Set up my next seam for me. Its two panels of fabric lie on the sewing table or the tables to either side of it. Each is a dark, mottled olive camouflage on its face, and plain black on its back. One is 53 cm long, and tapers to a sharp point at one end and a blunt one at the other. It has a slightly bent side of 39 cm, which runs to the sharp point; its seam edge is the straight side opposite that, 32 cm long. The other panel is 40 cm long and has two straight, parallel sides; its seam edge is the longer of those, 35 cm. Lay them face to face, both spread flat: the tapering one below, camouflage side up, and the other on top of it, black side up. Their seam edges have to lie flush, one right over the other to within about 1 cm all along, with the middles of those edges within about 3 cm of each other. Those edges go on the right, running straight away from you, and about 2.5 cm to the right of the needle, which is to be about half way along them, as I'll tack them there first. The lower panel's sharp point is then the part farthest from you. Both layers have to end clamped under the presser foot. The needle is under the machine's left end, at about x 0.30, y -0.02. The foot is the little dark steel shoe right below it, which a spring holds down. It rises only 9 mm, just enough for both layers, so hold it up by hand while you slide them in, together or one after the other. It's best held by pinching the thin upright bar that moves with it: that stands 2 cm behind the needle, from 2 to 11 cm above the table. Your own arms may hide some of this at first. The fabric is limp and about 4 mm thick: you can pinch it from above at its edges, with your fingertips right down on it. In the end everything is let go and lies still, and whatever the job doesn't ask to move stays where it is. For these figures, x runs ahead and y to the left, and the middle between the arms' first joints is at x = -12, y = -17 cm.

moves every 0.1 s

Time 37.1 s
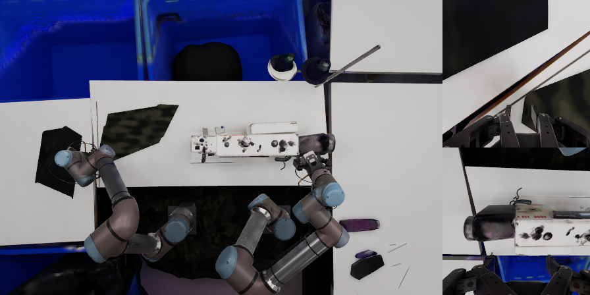C589 R597824248497589545400498499087 L324914240505600495559501581038

L504503502506523505500
L503502502505518504500
L502502501503513503500
L502501501502509502500
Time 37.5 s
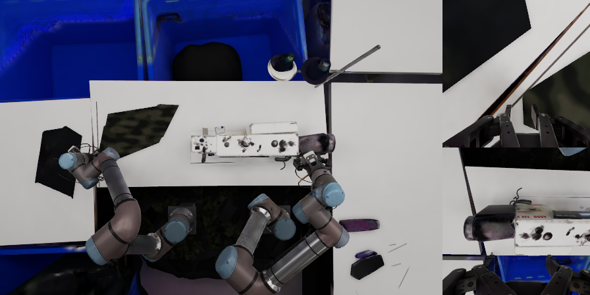C589 R597824248497589545400498499087 L325914241501600499570500571038

L501501500501506501500
L501501500500503501500
hold
hold
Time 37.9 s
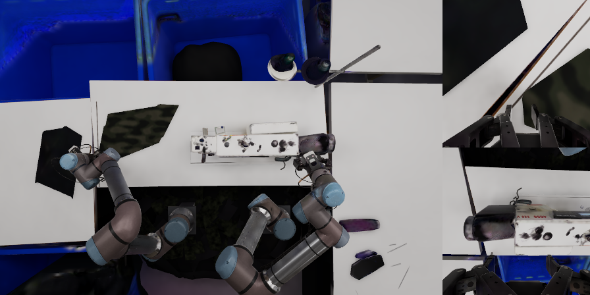C589 R597824248497589545400498499087 L325914241500600500573500568038

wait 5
L500502502
L500505503
L500508504500498500500
L500510505
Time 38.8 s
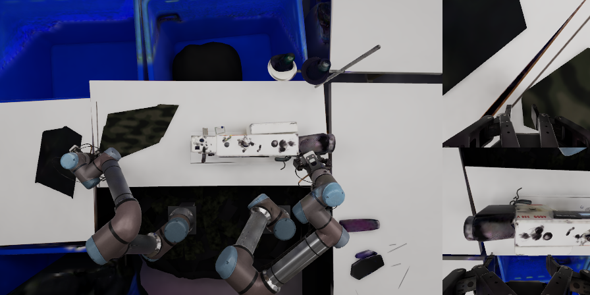C589 R597824248497589545400498499087 L325915241500600500574501568038

L500511505
L500510505500498500500
L500509504
L500509502
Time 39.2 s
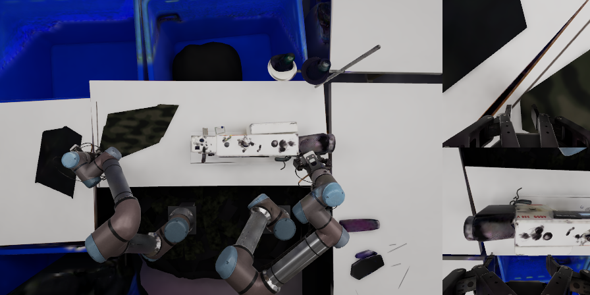C589 R597824248497589545400498499087 L325917242500600500572501569038

L500509501
L500509501
L500510500
L500510500
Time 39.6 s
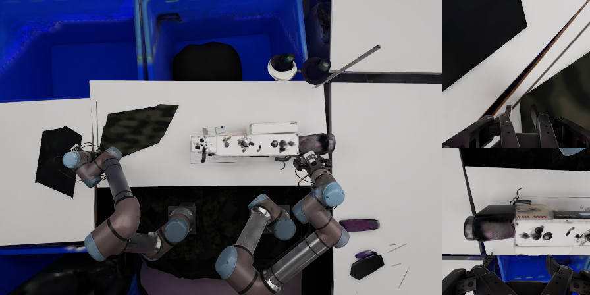C589 R597824248497589545400498499087 L325919243499600500572501569038

L500509500
L500509500
L500509500
L500509499
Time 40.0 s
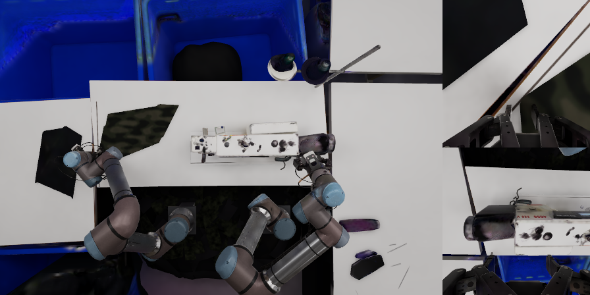C589 R597824248497589545400498499087 L325921243499600500572501569038

L500509499
L500509499
L500509499
L500508500
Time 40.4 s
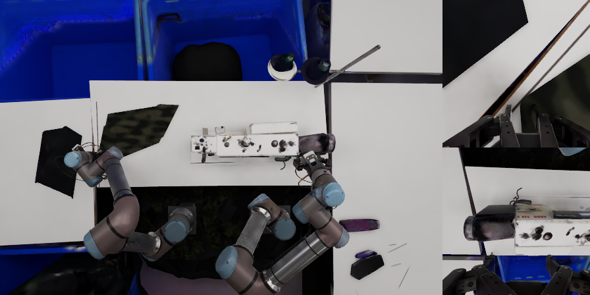C589 R597824248497589545400498499087 L325923243499600500572501569038

L500507500
L500505500
L501504499
L501503499
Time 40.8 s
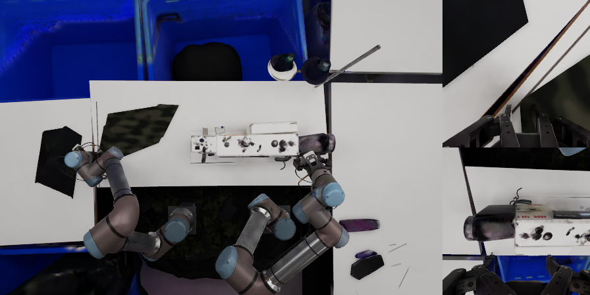C589 R597824248497589545400498499087 L325923243499600500572501569038

L501503499
L501503499
L501502499
L501502499
L501502499
L501502499
L501502499
L501501499500500499462
L501499499500500499462
L501499499500500499462
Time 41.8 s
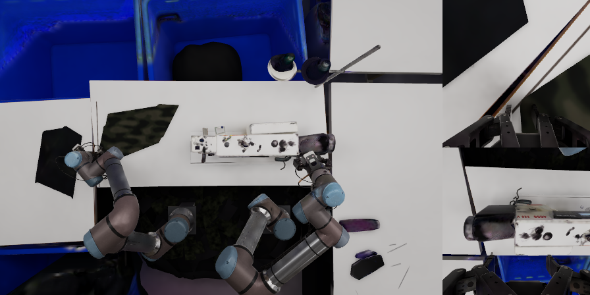C589 R597824248497589545400498499087 L325923243499600500572500569033

hold
L500500498500500500471
L500501498499500500481
L500501498500500500482
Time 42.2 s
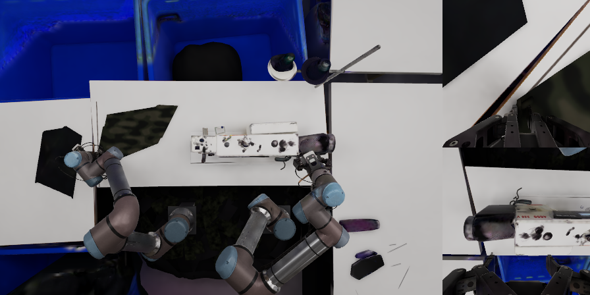C589 R597824248497589545400498499087 L326923243500600500572500569018

L500501498500500500482
hold
hold
L500500500
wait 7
L506498493500496500490
L513496486500492500490
L526495471500484500490
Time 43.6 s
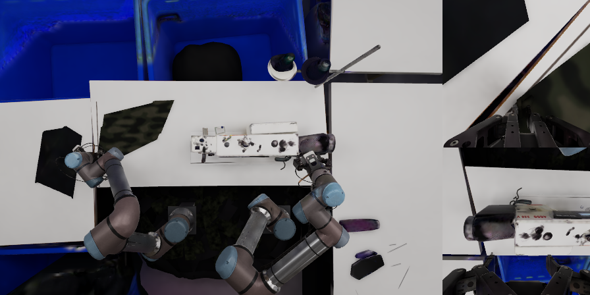C589 R597824248497589545400498499087 L327922242500600500570500571015

L537494460500478500484
L550494450500471500487
L559495445500466500487
L568497444500463500488
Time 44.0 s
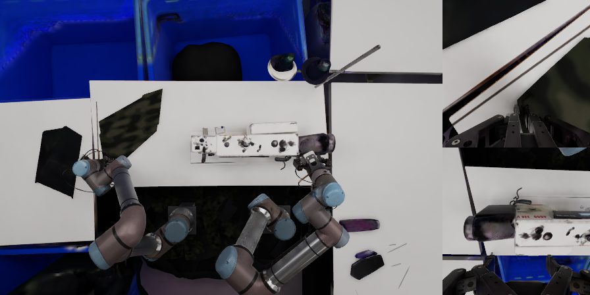C589 R597824248497589545400498499087 L338921231500600500553500585012

L574498446500461500490
L580499451500460500490
L583500455500460500490
L587500462500459500490
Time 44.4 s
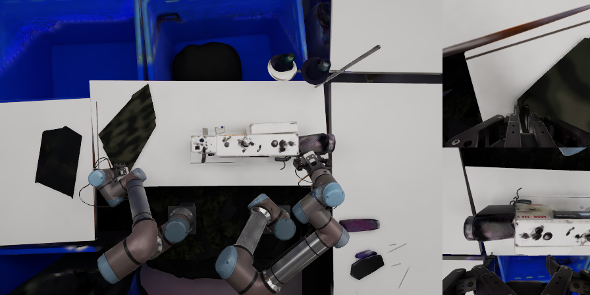C589 R597824248497589545400498499087 L357920220500600500523500597012

L589501468500459500490
L591501476500459500490
L593501483500458500490
L593501492500458500490
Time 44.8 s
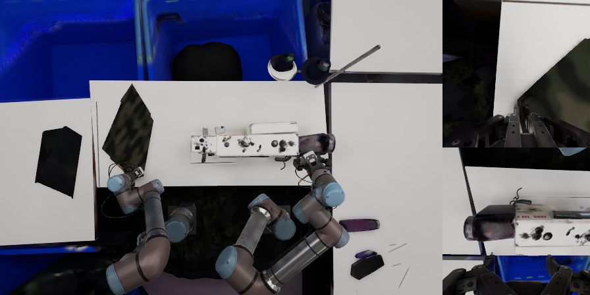C589 R597824248497589545400498499087 L380920214500600500488500599012

L593502498500458500490
L587503505500460500490
L581503510500462500490
L569503512500467500490
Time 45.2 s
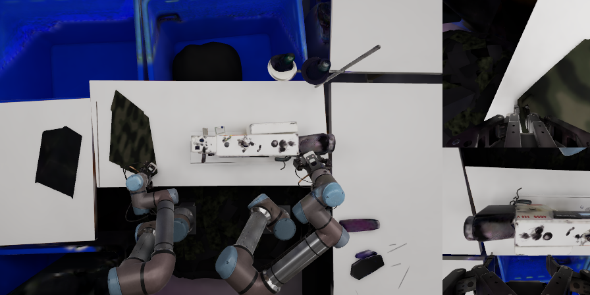C589 R597824248497589545400498499087 L399921215500600500459500591012

L559503513500472500490
L545503511500478500490
L535503509500483500490
L523502506499489500490
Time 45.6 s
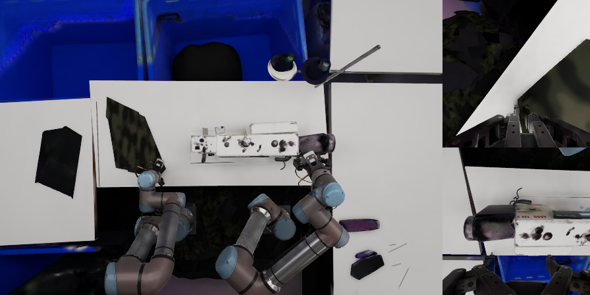C589 R597824248497589545400498499087 L412921219500600500440500580012

L514501504500494500490
L507501502500497500490
L503501500
hold
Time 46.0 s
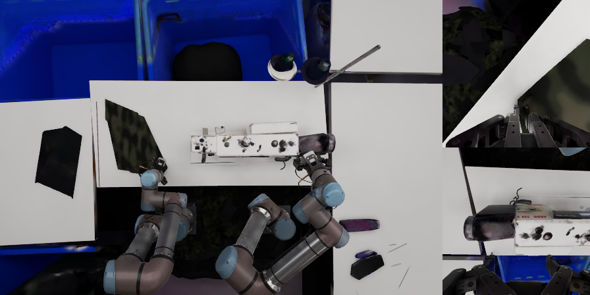C589 R597824248497589545400498499087 L415921220500600500436500577012

hold
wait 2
L500499500
L500497500
R491503497500496498460 L500497500499500500514
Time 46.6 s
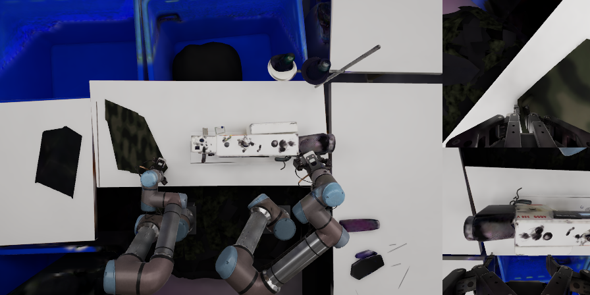C589 R597824248497589545400498499087 L415922220500600500435500576012

R482506494499491496460 L500497500499500500514
R463513487498482492460 L499488501500500500514
R447519481497473489490 L497479502500500500514
R429525474496464485460 L487465504500504500522
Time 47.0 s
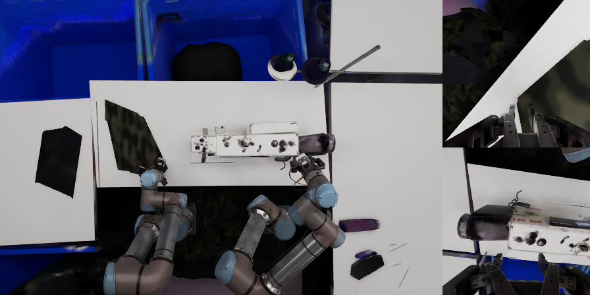C589 R589827245497590543401503486057 L415919220499600499436500577026

R416530469496458482471 L477454506500509500509
R407533465495453480486 L455455510500524500509
R403535463495451479488 L435459514500537500509
R400536462495450478490 L419466517500548500500
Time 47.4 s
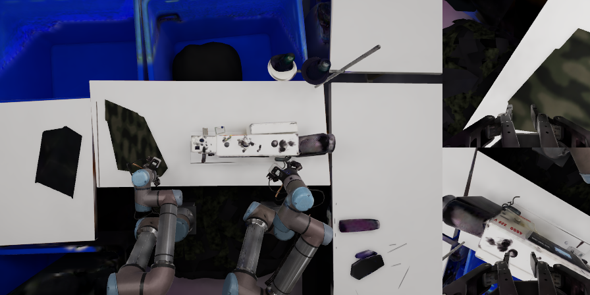C589 R567834237496592538415517450037 L406909222499600499449500586035

R399536462495449478500 L409471518500555500500
R398537464496449478500 L403475519500559500500
R398538467496448478500 L399477519500562500500
R397539470496451479500 L396480520500564499500
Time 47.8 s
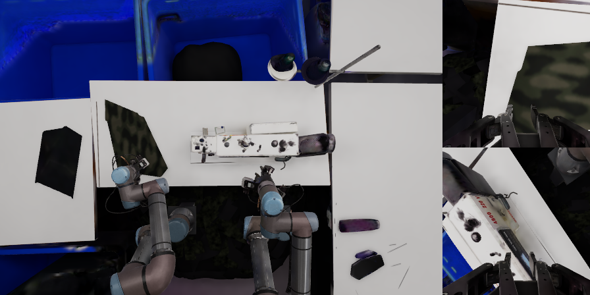C589 R543843228497594533447527419035 L385903226499600500492500600035

R396541473497453480500 L394483520500565499500
R395543477497458483500 L392487521500566499500
R394544481498461485500 L390491521500566499500
R394545485499464487500 L387497522500565500500
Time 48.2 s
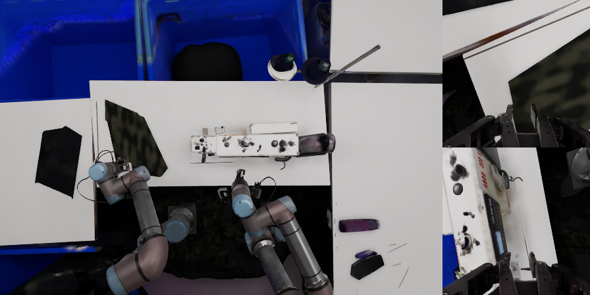C589 R521852223500595530481530407035 L365899230500600500536500593035

R394545488499466488500 L385501522500564500500
R394546491499467488500 L385507522500563500500
R394547493499467488500 L387512522500561500500
R394548494499467488500 L389517522500559500500
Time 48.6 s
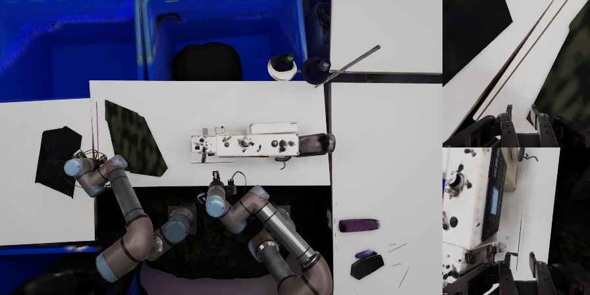C589 R493864220501595530515529405035 L335900235500600500582500557035

R394549494499467488500 L391520521500557500500
R394549495499467488500 L394522521500556500500
R394549495499467489500 L396523520500555499500
R394549495499467489500 L410532517500547499500
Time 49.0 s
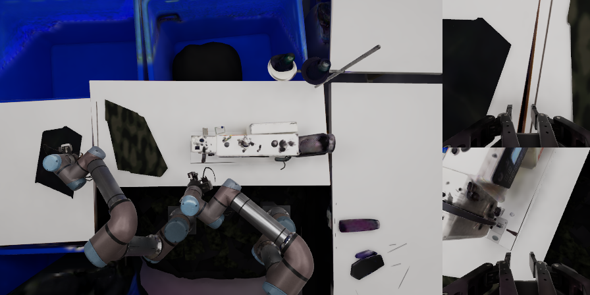C589 R468876218503596529543526413035 L309905240500600500599500513035

R394549495499467489500 L423540514500538499500
R396552496499467488500 L445545509500525500500
R398555497499466488500 L462548505500515500500
R406564500499473491500 L476542502500508500500
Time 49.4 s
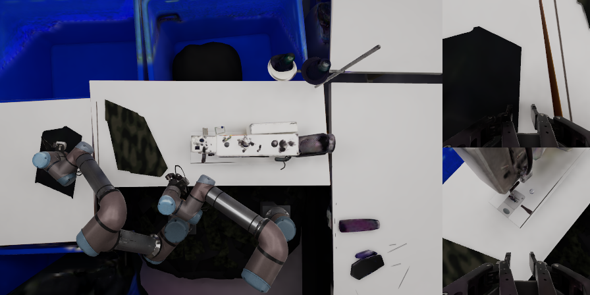C589 R446886217504595530564520426035 L295913242500600500599500489035

R414573502500480493500 L485535501500504500500
R429577505500488496500 L491524500
R441578507500493498500 L494515500
R454570507500497499500 L496508499
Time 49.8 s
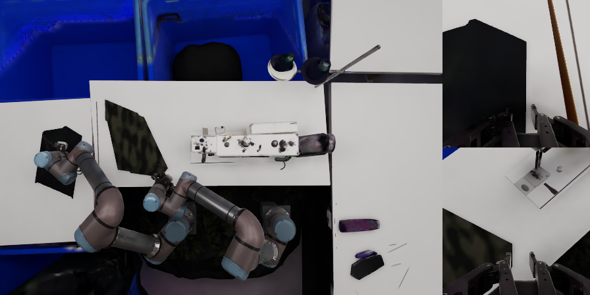C589 R424905217504595530576516438035 L292921243500600500599500486035

R464562507 L497504499
R473548505 L498502499
R481537504
R487524503
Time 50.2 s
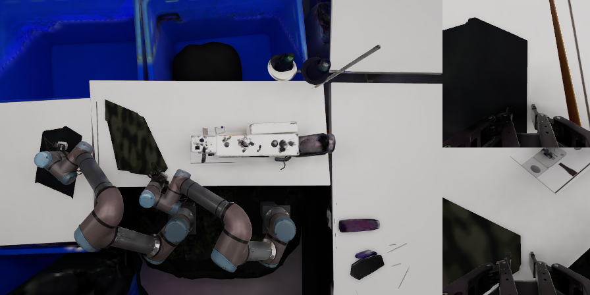C589 R417918219504595530577516438035 L291922242500600500599500486035

R492515502
R496508501
R498504500
R499502500
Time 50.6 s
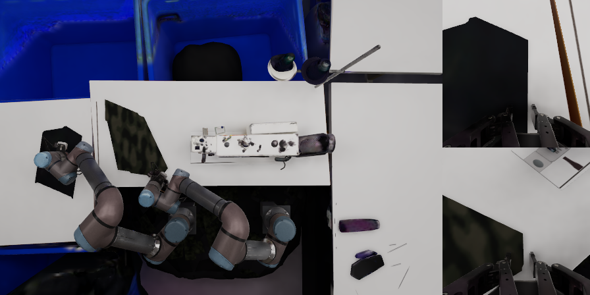C589 R416921219504595530577516438035 L291922242500600500599500486035

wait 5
R500499499 L500500501
R499499498 L500500502
R499499497 L500501502
R499500497 L501502502
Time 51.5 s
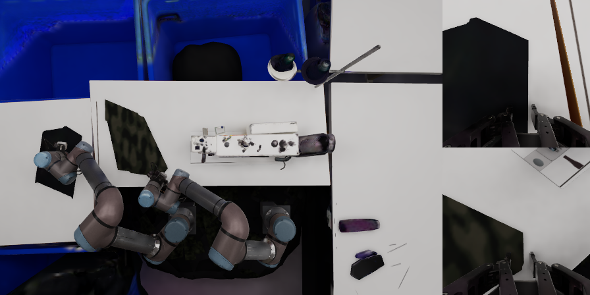C589 R416921219504595530577516438035 L291922242500600500599500486035

R499501497 L501503502
R500501498 L501503502
R500502499 L501504502
R500502500 L500504501
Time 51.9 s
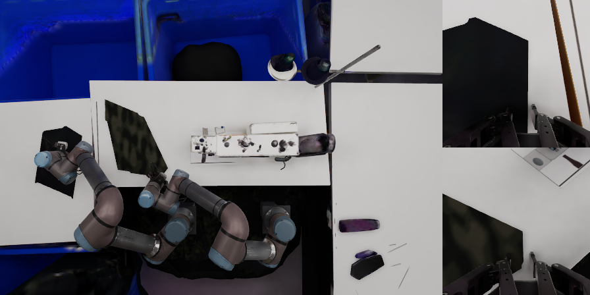C589 R415921218504595530577516438035 L291923243500600500599500486035

R500503500 L500504501
R500503500 L500504501
R501503501 L500504500
R501503501 L500504500
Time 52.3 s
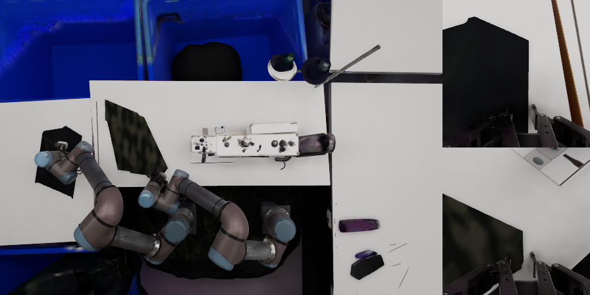C589 R415921218504595530577516438035 L291923243500600500599500486035

R501503501 L501504500
R501503501 L501503500
R501503501 L501503500
R501503501 L501503500
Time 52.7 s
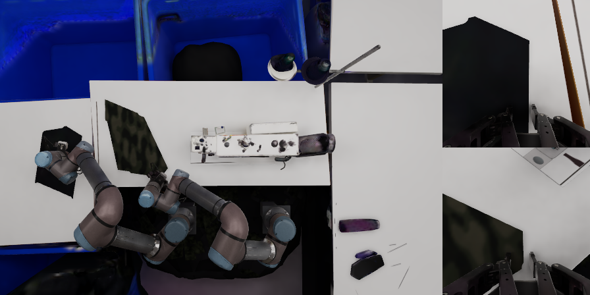C589 R415922218504595530577516438035 L291924243500600500599500486035

R501503501 L501503500
L501502500
L501502500
R500499500500500500465 L501501500500500500465
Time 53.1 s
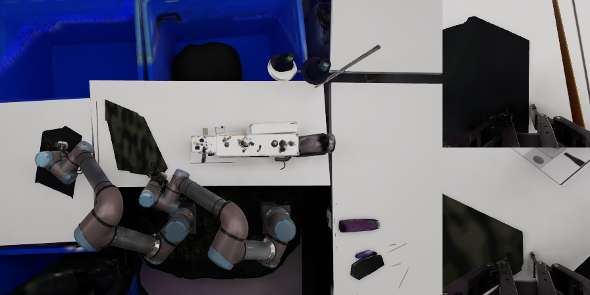C589 R416923219504595530577516438035 L291924243500600500599500486035

R500498500500500500465 L501499500500500500465
R500498499500500500465 L501499500500500500465
R500498499
R500498500500500500473 L502500499500500499474
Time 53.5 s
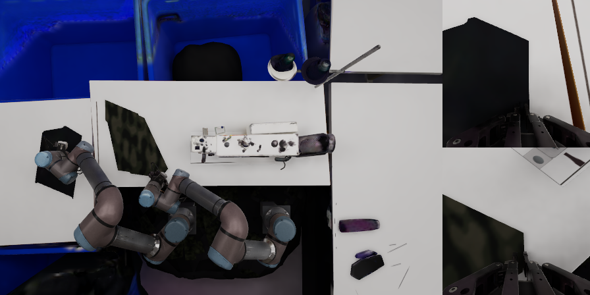C589 R416923219504595530577516438010 L291923243500600500599500486009

R499498500500500500488 L502498499500500499490
R499498500500500500491 L502498499500500500491
R499498500500500500491 L501498499500500500491
R499498500500500500491 L501497499500500500491
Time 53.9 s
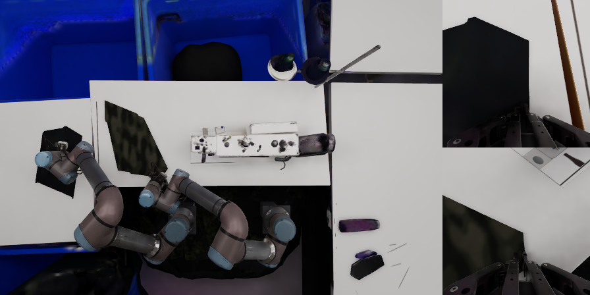C589 R416923219505595530577516438009 L291923243500600500599500486009

L500497499
R500500500 L500500500
R500500500
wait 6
R506498502500503500491 L508496504500498500491
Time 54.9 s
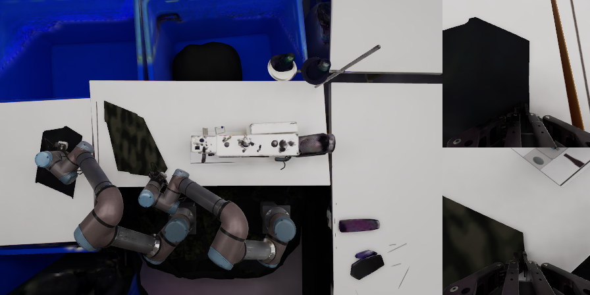C589 R416922219504595530577516438009 L291923243500600500599500486009

R512496503500506500491 L516493507500497500491
R514494504500507500491 L533485515500493500491
R516494505500508500491 L547478521500490500491
R512496504500506500491 L562475528500487500491
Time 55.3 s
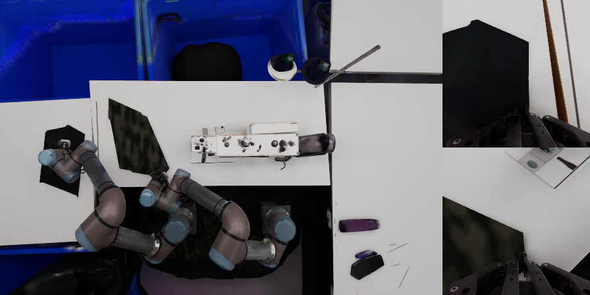C589 R418921219506595530574516434009 L298921246500600500600500491009

R509497503500504500491 L573474533500484500491
R505499502 L581480536500483500491
R503499501 L585486538500482500491
R502500501 L587491539500481500491
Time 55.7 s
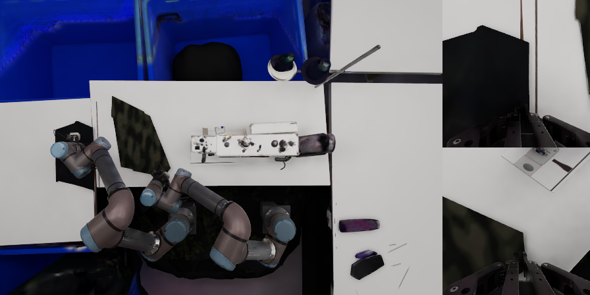C589 R420920220506595530572516433009 L314916254500600500600500503009

L588494539500481500491
L590494538500482500491
L591493536500483500491
L592495533500486500491
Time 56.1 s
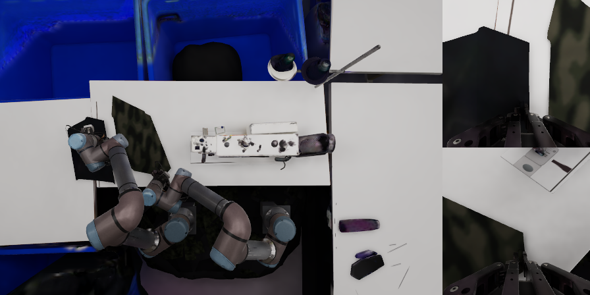C589 R420920220507595530572516432009 L338915265501600500598500520009

L593497531500489500491
L594500529500491500491
L594503527500493500491
L594504526500494501491
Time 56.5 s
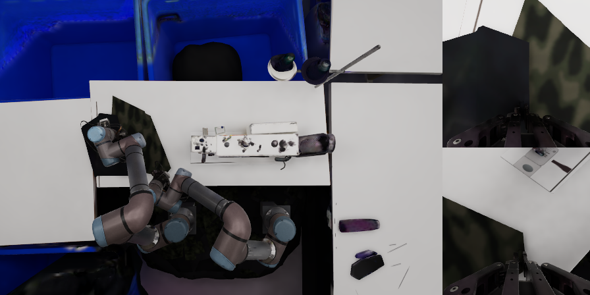C589 R420920220507595530572516432009 L360915273501600500596499528009

L593505525500494501491
L586505522501495501491
L580505520501495500491
L567504517501496500491
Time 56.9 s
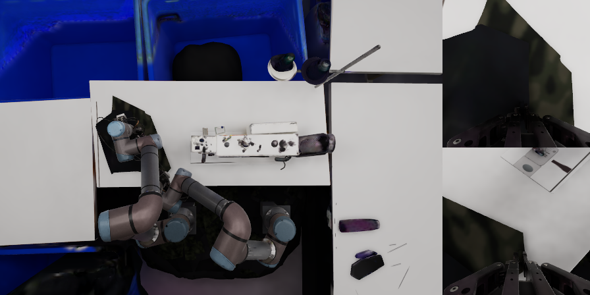C589 R420920220507595530572516432009 L381916279500600500595500532009

L557503515500497500491
L543502511
L532501508
L520500505
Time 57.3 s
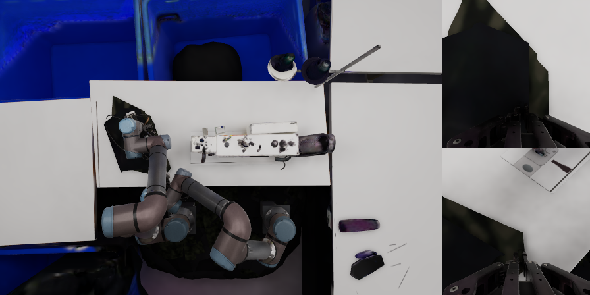C589 R420920220507595530572516432009 L392917282500600500594500534009

L512500503
L506499502
L503499501
hold
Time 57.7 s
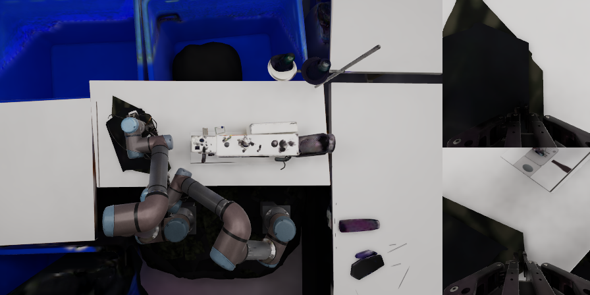C589 R420920220507595530572516432009 L394917283500600500594500534009

hold
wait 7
L506502499
L512504497
L520507495
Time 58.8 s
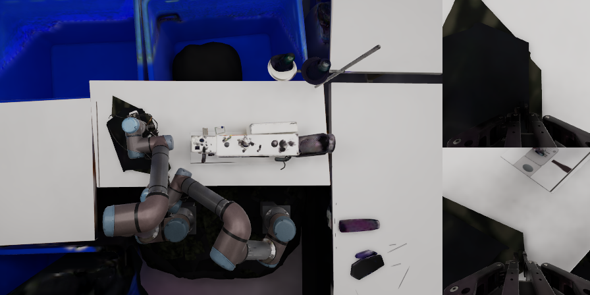C589 R420920220507595530572516432009 L396917283500600500594500534009

L526509494
L527509494
L527509494
L522507495500499500491
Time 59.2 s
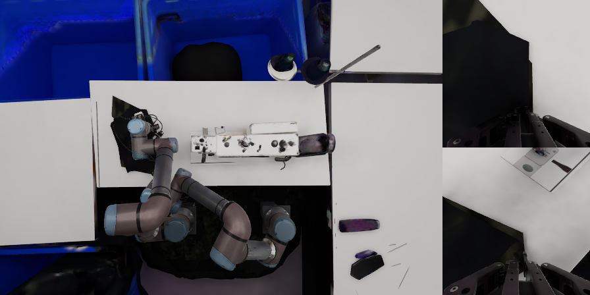C589 R420920220507595530572516432009 L401919282500600500594500534009

L518506496
L512504497
L507502498
L504501499
